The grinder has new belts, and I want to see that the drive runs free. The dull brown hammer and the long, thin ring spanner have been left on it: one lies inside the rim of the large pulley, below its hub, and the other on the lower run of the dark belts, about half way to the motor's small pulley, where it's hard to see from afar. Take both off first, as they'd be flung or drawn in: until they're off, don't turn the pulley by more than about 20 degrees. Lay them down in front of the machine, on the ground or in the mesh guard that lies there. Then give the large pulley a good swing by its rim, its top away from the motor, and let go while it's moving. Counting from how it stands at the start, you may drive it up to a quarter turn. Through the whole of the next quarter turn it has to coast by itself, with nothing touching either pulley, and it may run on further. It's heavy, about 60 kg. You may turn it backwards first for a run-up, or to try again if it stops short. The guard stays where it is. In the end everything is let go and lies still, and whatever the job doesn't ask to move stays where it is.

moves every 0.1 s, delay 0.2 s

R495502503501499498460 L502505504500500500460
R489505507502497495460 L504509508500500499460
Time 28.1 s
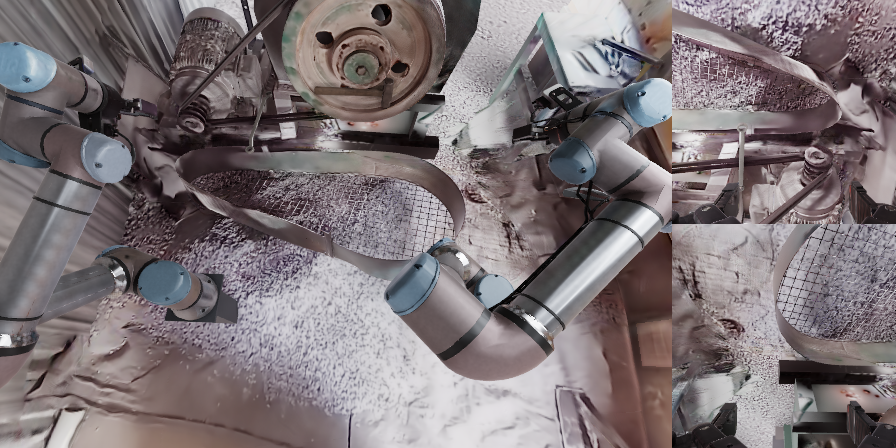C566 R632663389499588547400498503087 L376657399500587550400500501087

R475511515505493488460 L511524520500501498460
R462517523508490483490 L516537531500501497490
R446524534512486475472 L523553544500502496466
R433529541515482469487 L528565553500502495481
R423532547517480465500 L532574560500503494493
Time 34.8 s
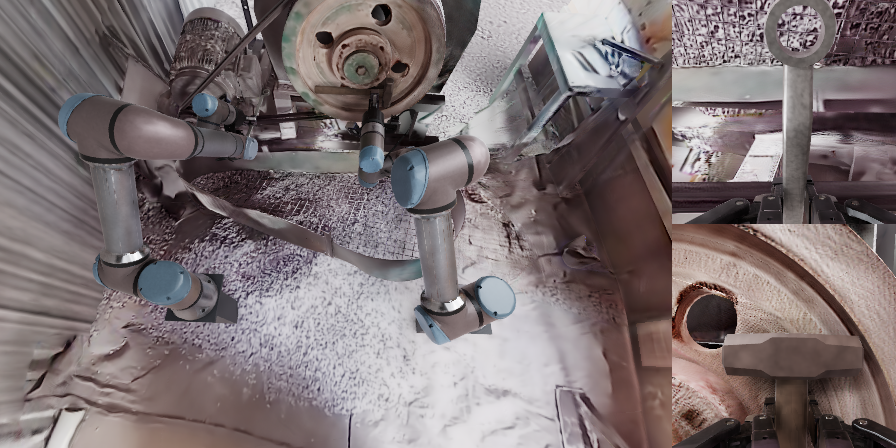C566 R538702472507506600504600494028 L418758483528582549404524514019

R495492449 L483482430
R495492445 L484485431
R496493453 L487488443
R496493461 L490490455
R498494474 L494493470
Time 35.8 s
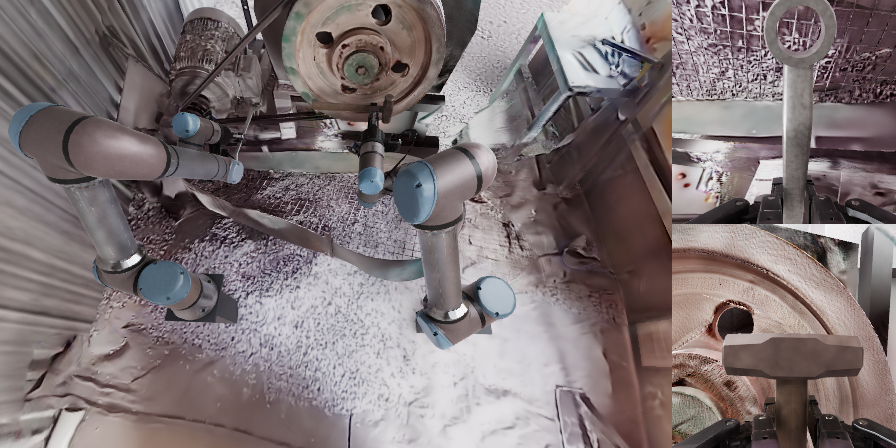C566 R537700452507506600505600494028 L412750456528582549404524514019

R500497500
hold
hold
hold
hold
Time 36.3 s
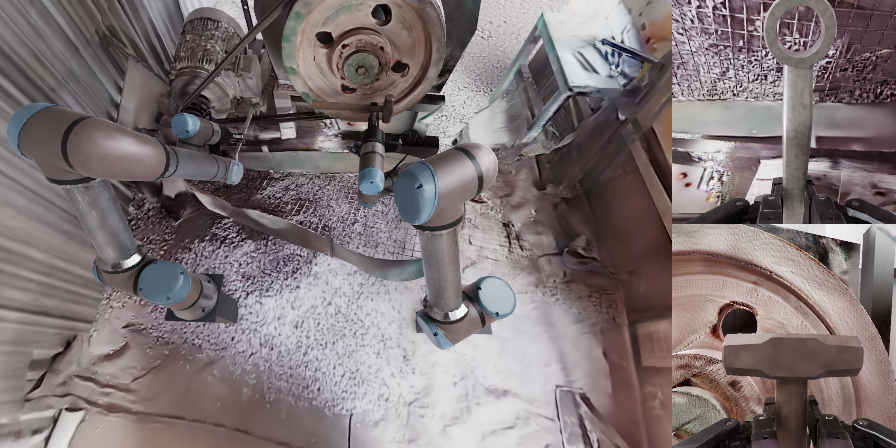C566 R537699451507505600504600495028 L412750455528582550404524514019

hold
R502506498497500500490 L500501497500497500490
R503512496494500501490 L500501493500495500490
R507526490486501501490 L502501482500488500490
R511539484478501502490 L503500473500482499490
R516556476469502502490 L505502462500473500490
R520569470461502503490 L507503454500467500490
R522577466457502504490 L510510455498463502490
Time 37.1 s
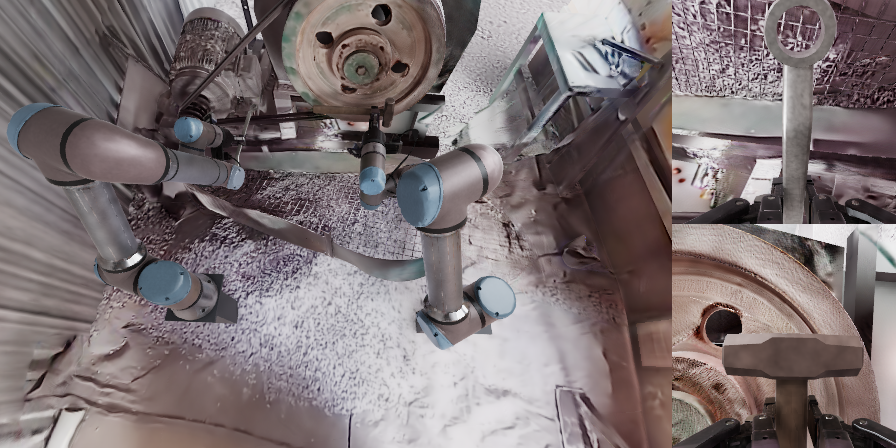C566 R538704450507515599503599485028 L412750451524582552403524506019

R524582463454503504490 L512516459496461504490
R524585460453503504490 L515528470493461506490
R525586458452503504490 L518538479491460509490
R525587457451503504490 L522546488488461511490
R525587456450503504490 L525552494486461512490
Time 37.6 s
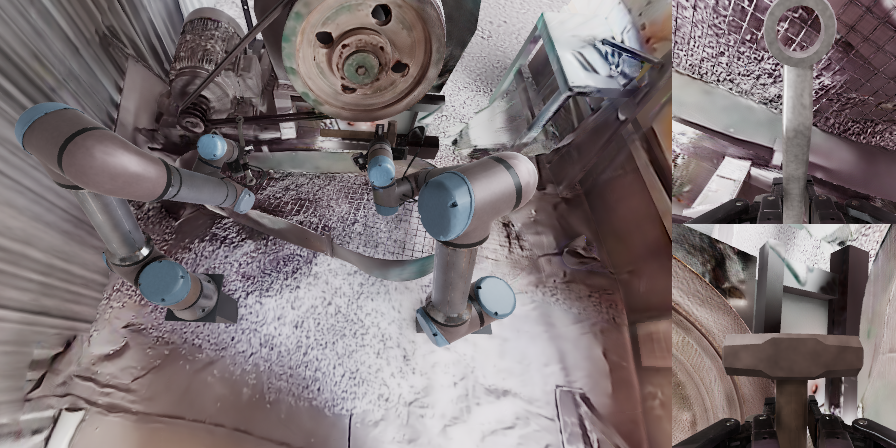C566 R543723442508551586501586449028 L416753440504584554406522473019

R525586457450503504490 L526556498485461513490
R525584457451503504490 L527558499484461513490
R524582458451503505490 L527559500484461513490
R524582457451503505490 L527559500484461513490
R524582457451503504490 L528560500484462513490
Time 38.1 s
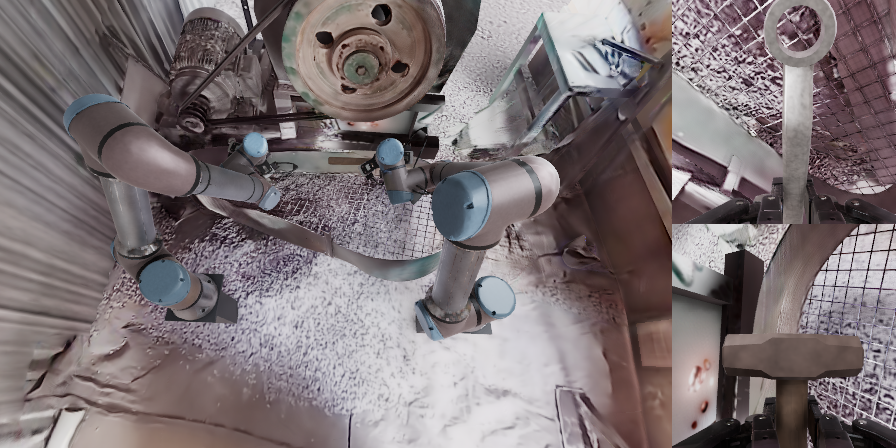C566 R552752430509589545497545411028 L424770438474590535427504432019

R523581458452503504490 L528562500484463512490
R521581462457502504490 L529567501486468511490
R519581466461502504490 L530572502488473509490
R514582473471502503490 L530579504492480507490
R510583480478501502490 L531585505494487505490
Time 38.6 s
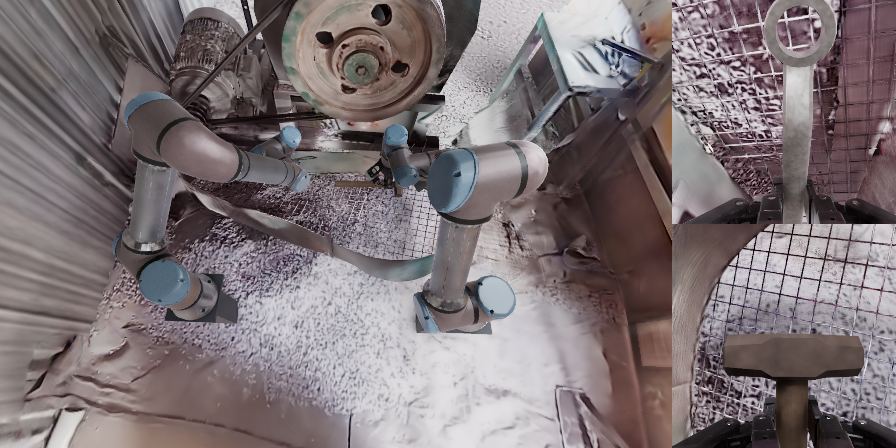C566 R559776418507600497494498400028 L433788439455589505458484411019

R506580486486501501490 L529584505497492503490
R504577491492500501490 L527581504498496502490
R502569494496500500490 L521571503
R501562496 L516562503
R501550497 L510548502
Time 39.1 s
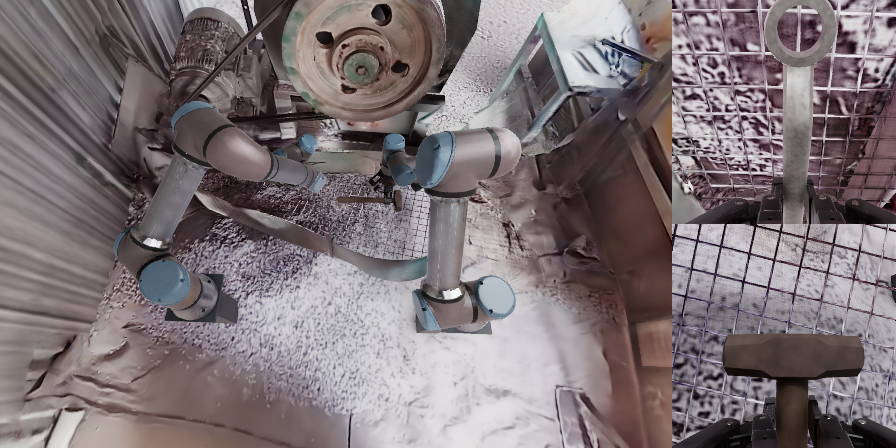C566 R562800413505597476493476403028 L441812441451587494472477407019

R501540497 L506537501
R501528497 L503526500
R501520497 L501518499
R501514497 L500512499
R501510497 L500509499
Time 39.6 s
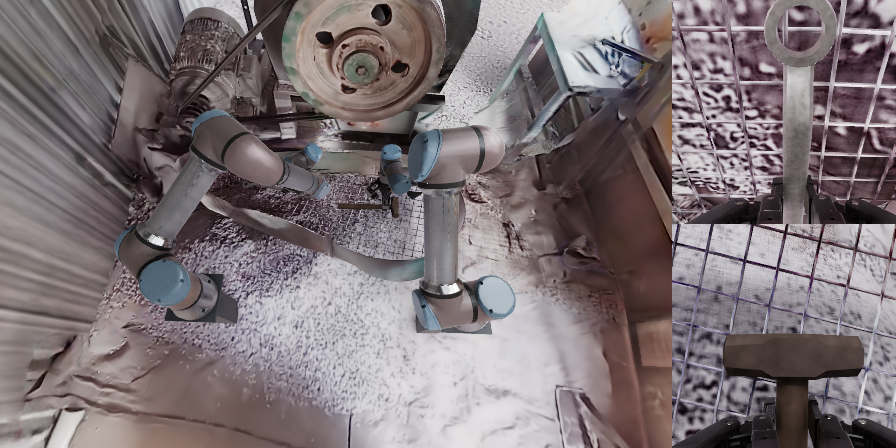C566 R562813413505597475493476403028 L445825441451587493472477407019

R501507497499500500522 L500506499500500500523
R501505497499500500522 L500504499500500500523
R501503497499500500522 L500503499500500500523
R501503497499500500522 L499502499499500500523
R500502497499500500516 L499502499499500500516
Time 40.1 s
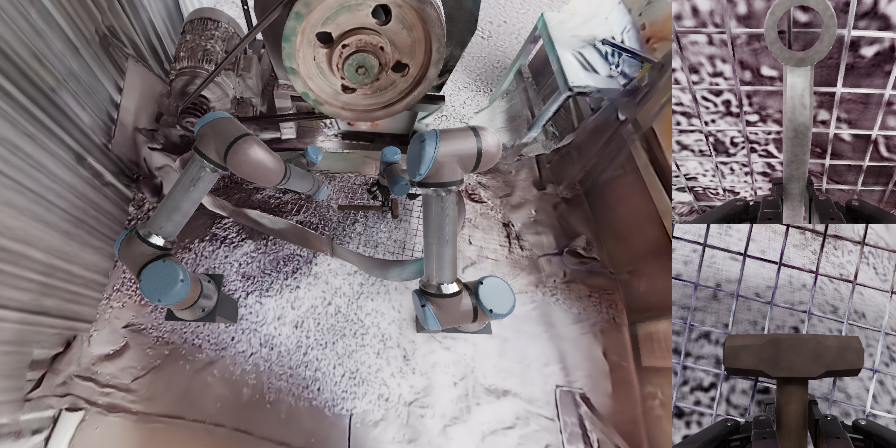C566 R562816413505597475493476403031 L445827441451587494472477407022

R500502497 L499502499
R500502497 L499502499
R500501498
hold
hold
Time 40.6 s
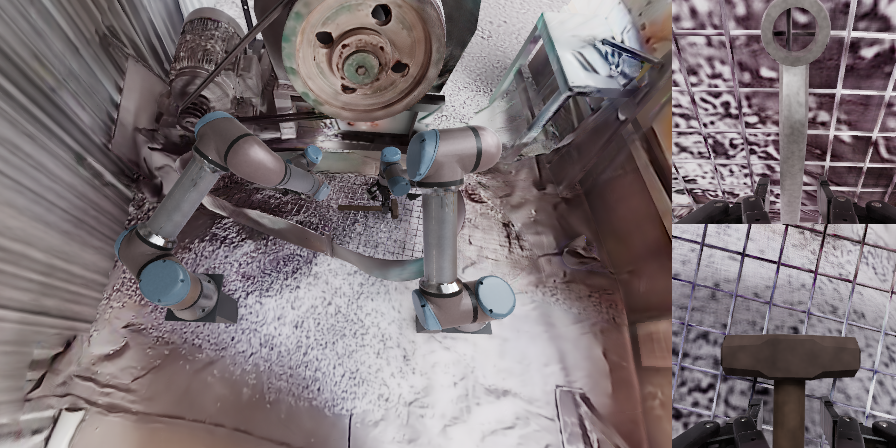C566 R562817413505597475493475403049 L445828441451587493472477407042

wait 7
R500496501 L501497500
R500493502 L502496500
R500482505 L505491501
R499472507 L507487501
R503455507 L510481501
R507441507 L513476501
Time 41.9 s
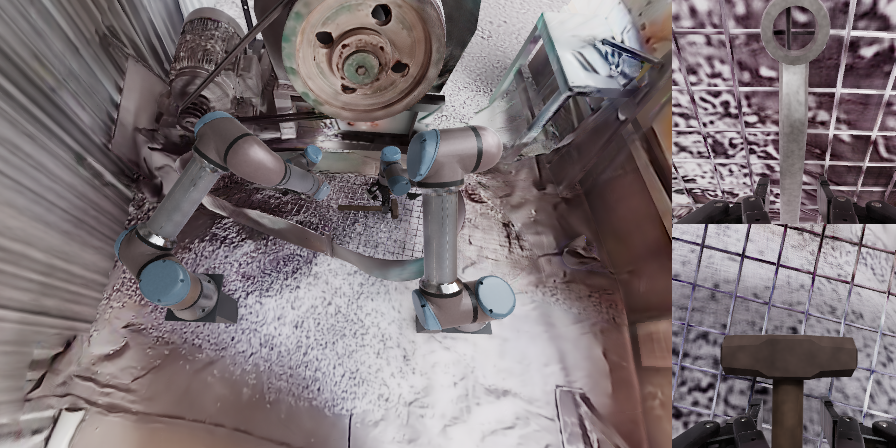C566 R562815413505597474493475403049 L445827441451587493472476407042

R515423502 L511467501
R523410497 L508461500
R528399494501500501500 L500453499
R532392491 L493448497
R528388496508501503510 L482442495
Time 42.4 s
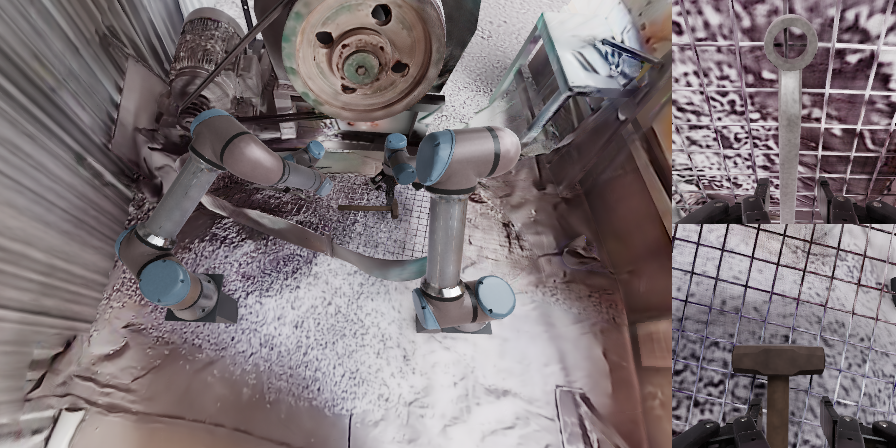C566 R564800415505597475493475403049 L447821442451587493472477407042

R524386501514502505510 L474437494
R513385512524504509510 L468433494
R505384520531505512510 L464431493
R497384528538506514500 L462431492
R493383533542506515500 L460431491
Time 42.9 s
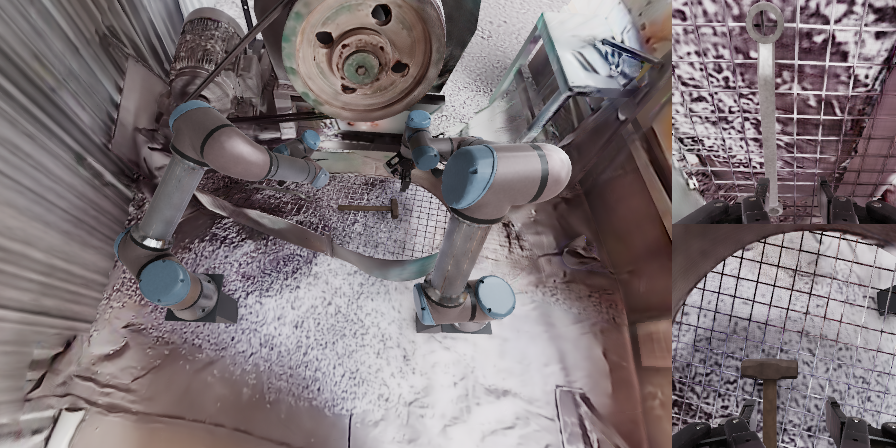C566 R572763415500599485492485401059 L443802440451587493472477407042

R490381536545507516500 L459433489
R489379538546507517500 L458435488
R488378538547507517500 L456437485
R488378538547507518500 L454438483
R489378537547506517500 L452439481
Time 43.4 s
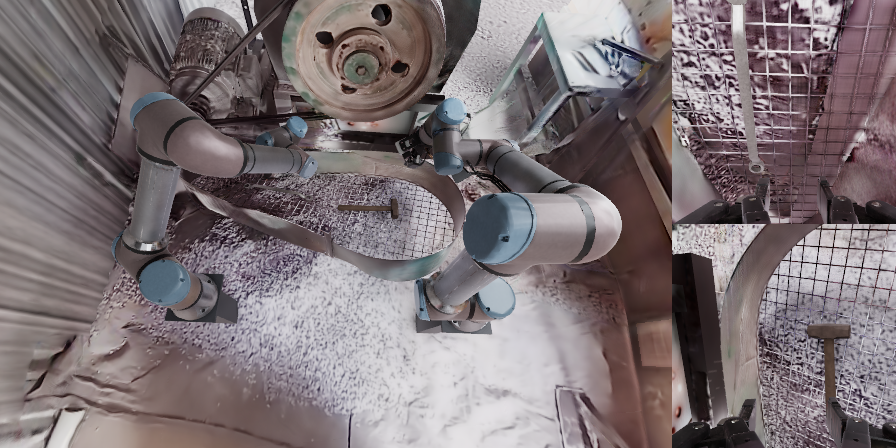C566 R570728425484595528485525405059 L431782437451587493472477407042

R489378536546506517500 L451439479
R489378535546506517500 L450440478
R489379535546507517500 L449441477
R489379535546507518500 L449441476
R489379534546507518500 L448441476
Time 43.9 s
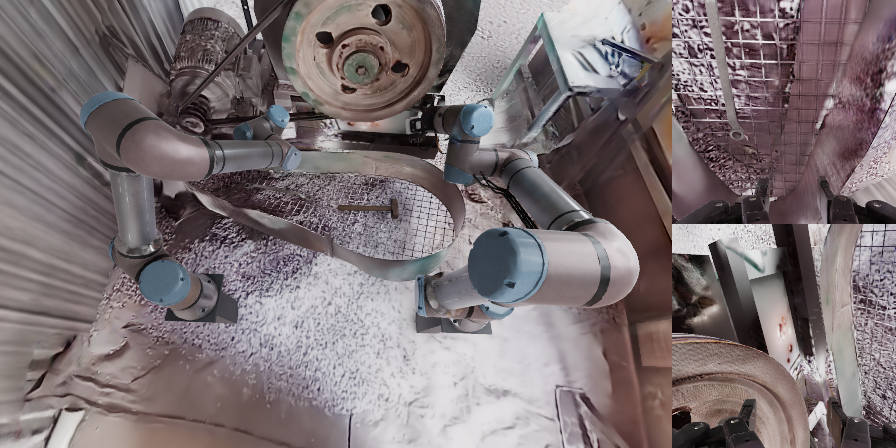C566 R566695436472570566471559425059 L419765432451587493472477407042

R489380534546506518500 L448441475
R488379534546506517500 L448441475
R489383535545506517500 L451444477
R490388536543506516500 L454448478
R492407538536505514500 L459454481
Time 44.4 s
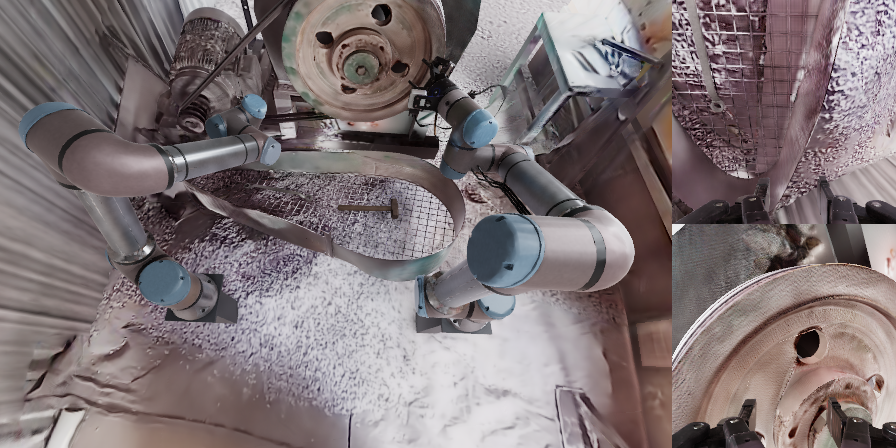C566 R563655448468520593451580466059 L403746424451587493472477407042

R494424539530504512500 L464460483
R497449535520502508500 L472469486
R499469530513501505500 L479476489
R500484521507501503500 L486485493
R500492514504501502500 L491491495
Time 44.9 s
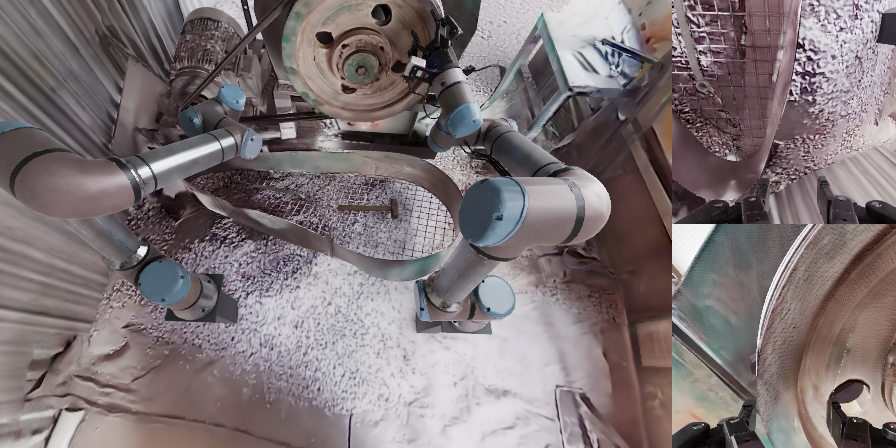C566 R560629459473483595439579497059 L392732418451587493472477407042

R500497508 L495495497
R500499504 L497498498
R500500502 L498499499
hold
hold
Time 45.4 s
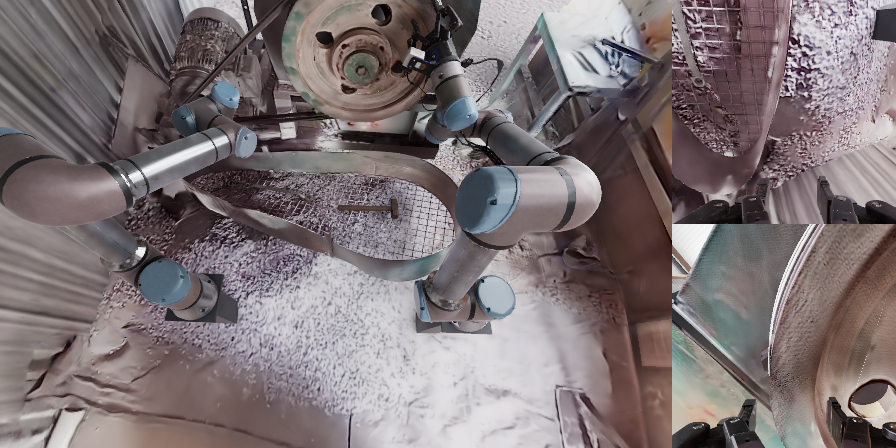C566 R560626464474477594437577501059 L389729417451587493472477407042

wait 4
R500500503
R500500506
R501501514
R502501521
R503502527
R503502531
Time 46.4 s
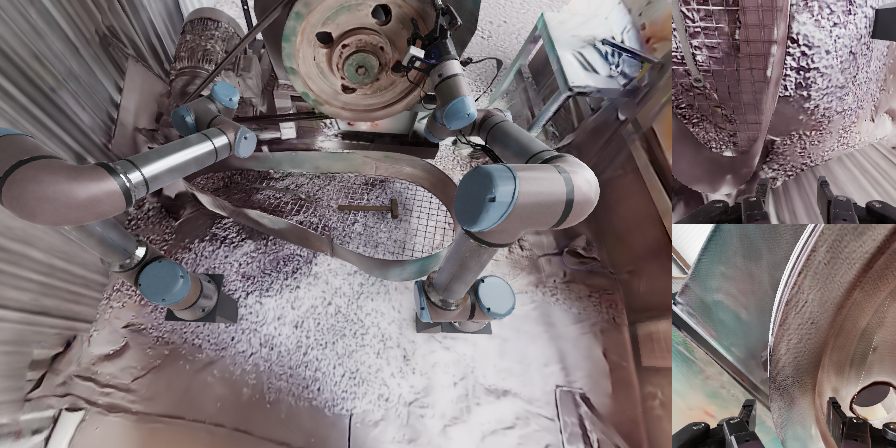C566 R560626465474477594437577502059 L389729417451587493472477407042

R504502528
R503501524
R502501516
R502501509
R501501504499500499460
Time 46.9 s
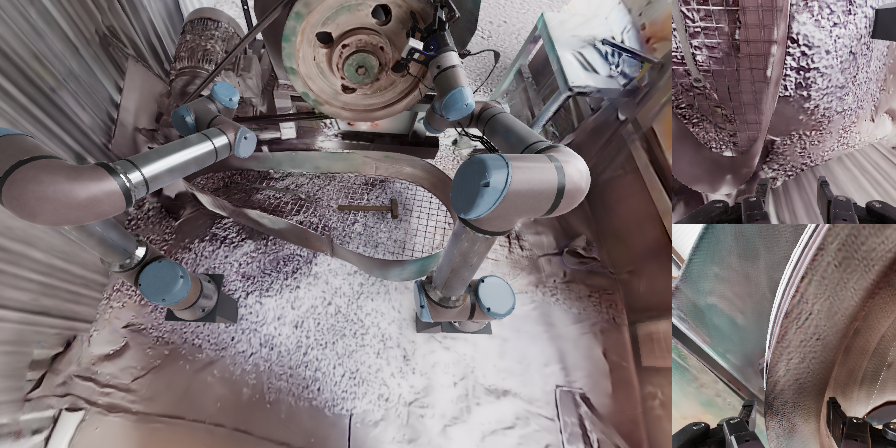C566 R560626473474477594437577501059 L389729417451587493472477407042

R501501502499500499460
R501500501500500499460
hold
R501499500500500500460
R501499500500500500460
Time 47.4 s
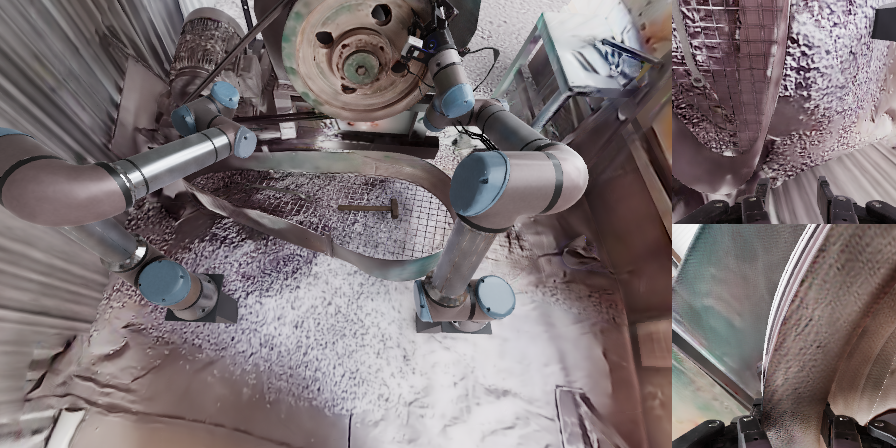C566 R560627475474478594437578501044 L389729417451587493472477407042

R501499500500500500460
R501499500500500500460
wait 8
R498497499500500499490
R495495498500499498490
R490492499500499495490
R486489500500499493490
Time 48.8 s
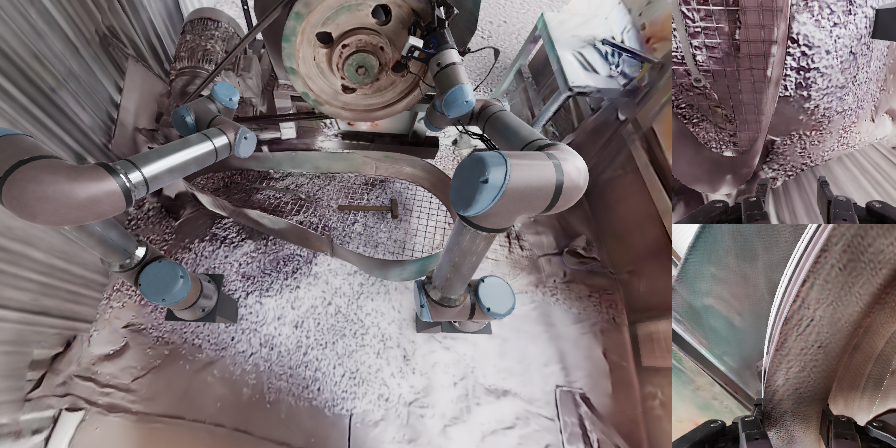C566 R560626475474478594437578501043 L389729417451587493472477407042

R479485501500499489490
R473482501499499486490
R466479502499498482490
R460477503498498479490
R454477504497498476490
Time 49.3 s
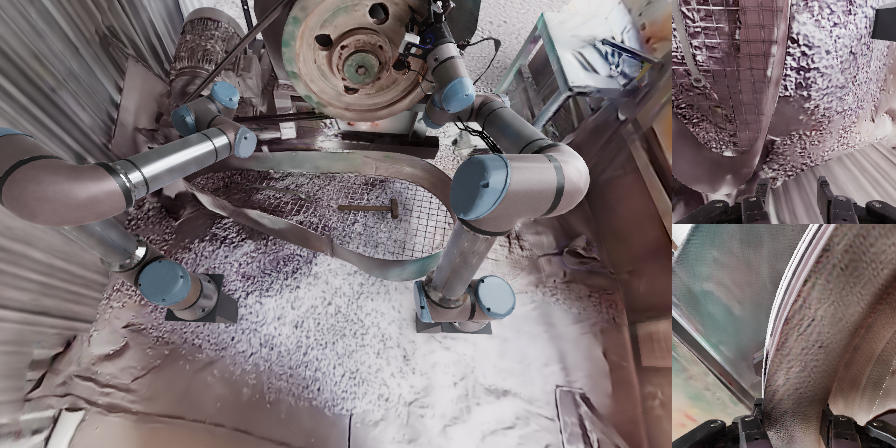C566 R557624475472480594443582500043 L389729417451587493472477407042

R450478505497499474490
R450481505497499474490
R452484505497499476490
R460489504498499480490
R467492503498499484490
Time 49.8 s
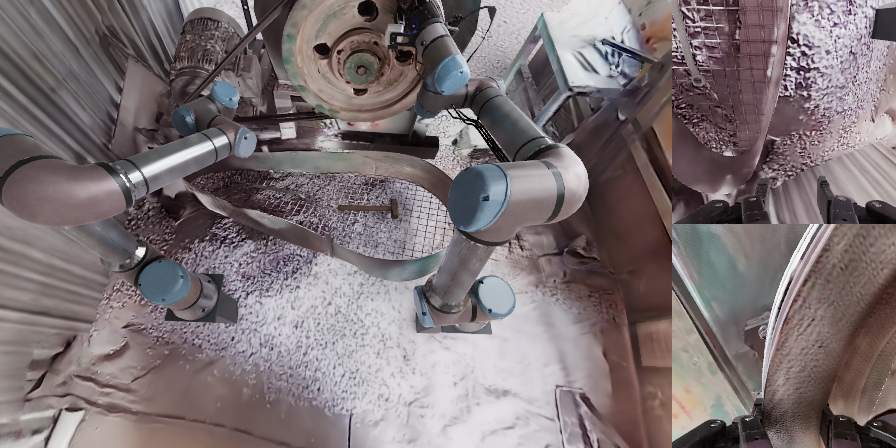C566 R544617477467490594467594498043 L389729417451587493472477407042

R477495502499499489490
R485497501500499493490
R491498500500500496490
R496499499
R498500499
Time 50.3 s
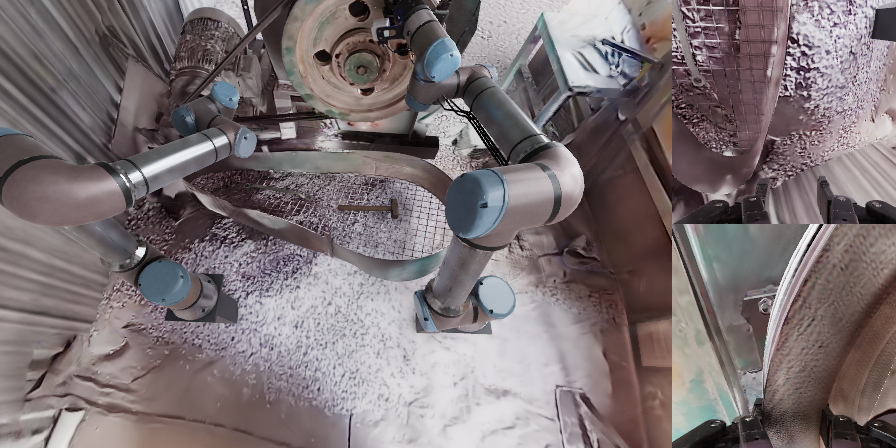C566 R535615477465497594481598496043 L389729417451587493472477407042

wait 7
R501500499
R502501500
R504501500500500501490
R506501500
R511502499500501504490
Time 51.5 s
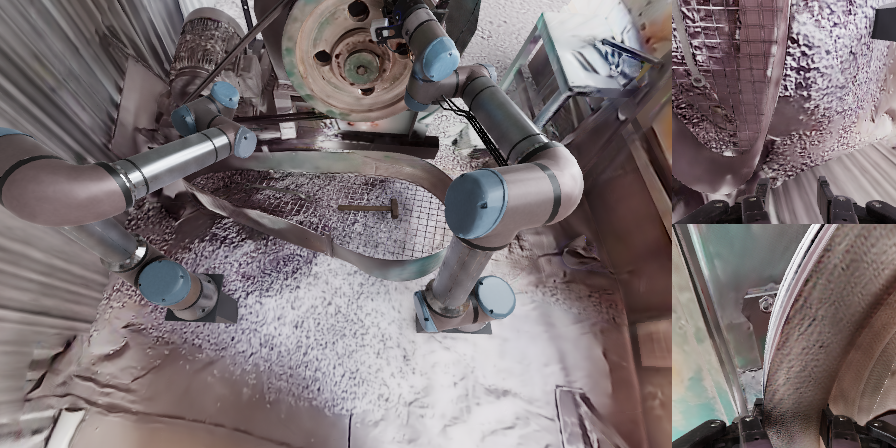C566 R534615477465497594483599496043 L389729417451587493472477407042

R516503499500501507490
R525506498501502512490
R533509497501502516490
R545514495502502522490
R555520494503502527490
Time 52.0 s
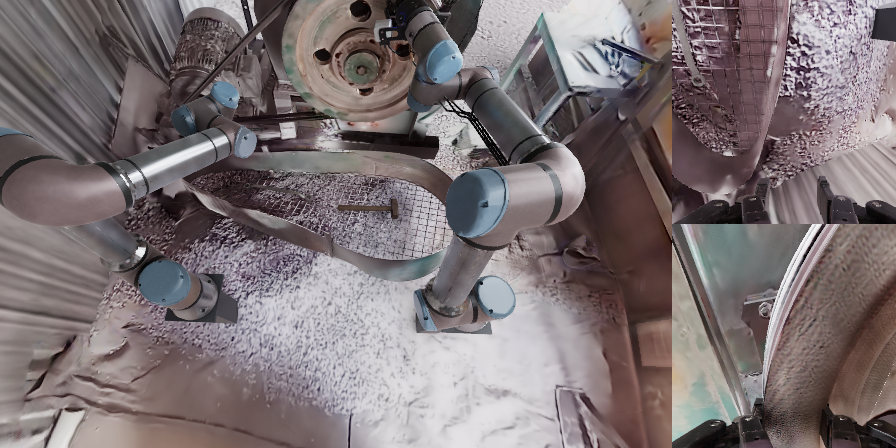C566 R537616477465495594478598497043 L389729417451587493472477407042

R566530491503502534490
R575539490504502539490
R582555487505502547490
R586569486506503552490
R585590484506503559490
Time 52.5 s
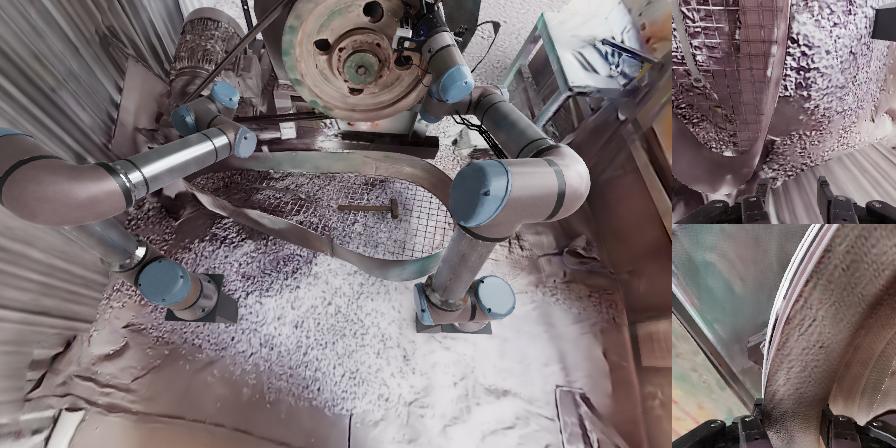C566 R553622476470484594450587499043 L389729417451587493472477407042

R582608483507503565490
R568631483508503571490
R555650482508504576490
R527668483509504582490
R503682484509504586490
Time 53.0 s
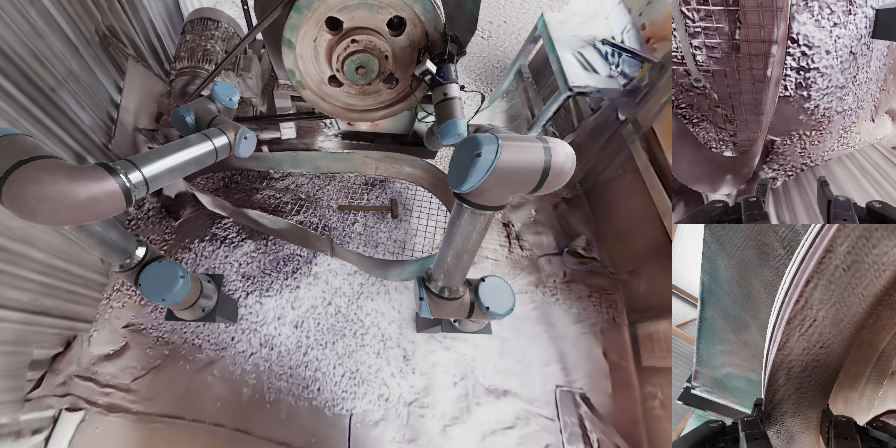C566 R577648472489465593409541504043 L389729417451587493472477407042

R465683488510505589540
R434681491510505591540
R403658495505504584540
R380635499499503577540
R385594473496494568537
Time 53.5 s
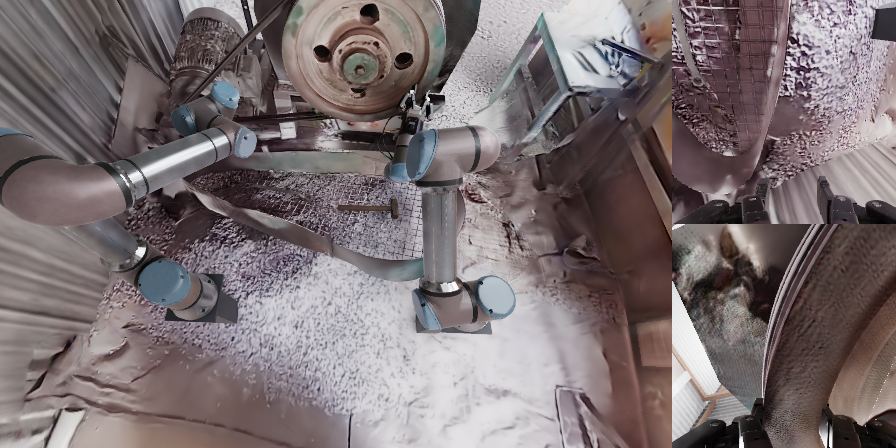C566 R575699470526467591412454509046 L389729417451587493472477407042

R396560447495485561522
R429530428494480542507
R460508417493478525500
R481499434495482513500
R493496454497488505500
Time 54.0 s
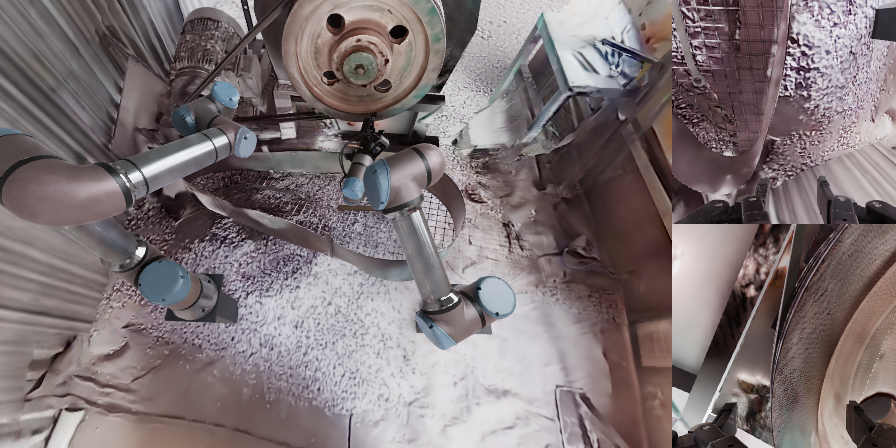C566 R545726460532494595460409508087 L389729417451587493472477407042

R497497473498493502500
R499498486499496501500
R499499493
R499499496
R500499498
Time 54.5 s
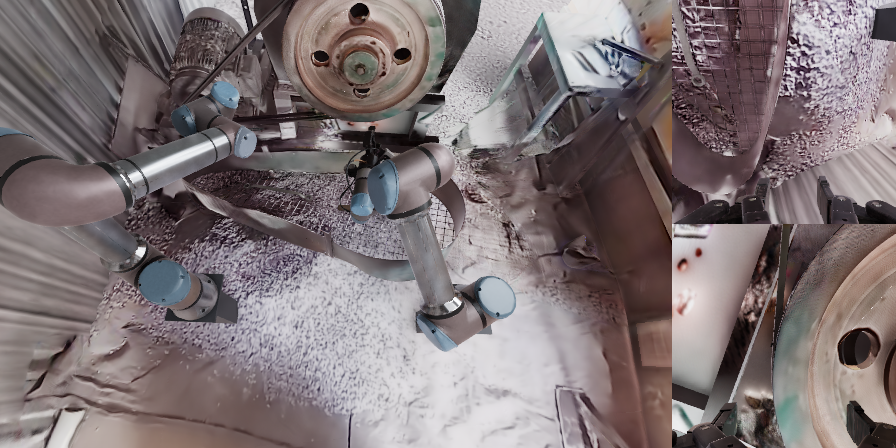C566 R543726447520500598465406507087 L389729417451587493472477407042

hold
hold
hold
hold
hold
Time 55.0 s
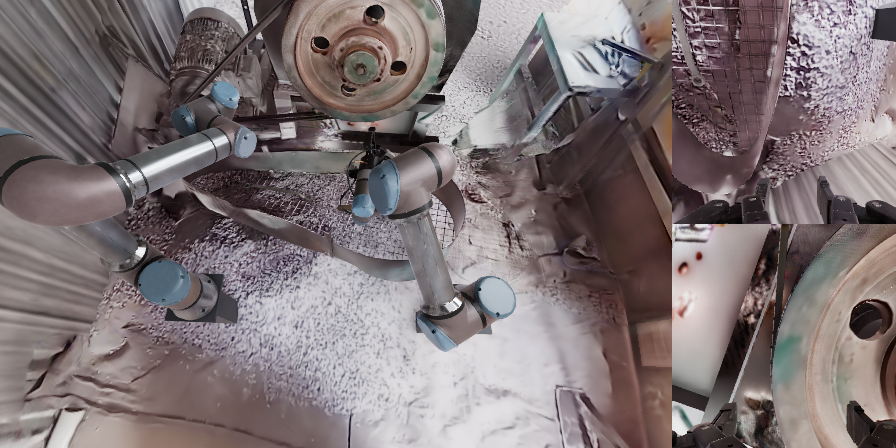C566 R542726446519500598466406507087 L389729417451587493472477407042

hold
hold
hold
hold
hold
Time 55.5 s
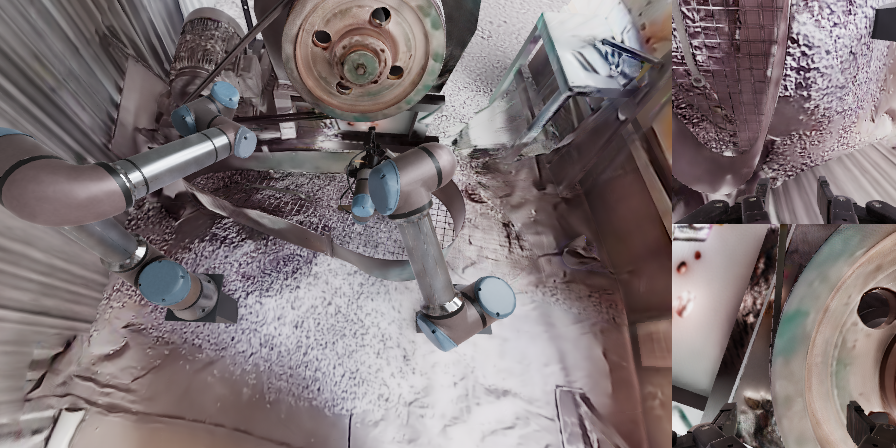C566 R542725446519500598466406507087 L389729417451587493472477407042

hold
hold
hold
hold
hold
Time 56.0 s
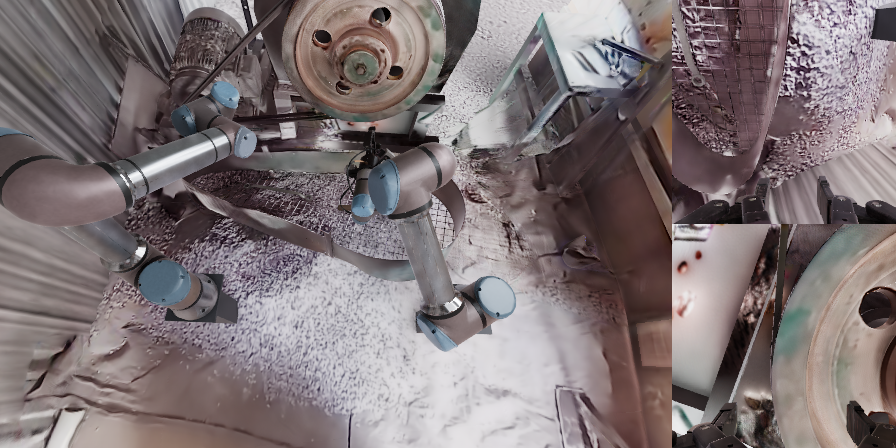C566 R542726446519500598466406507087 L389729417451587493472477407042

done
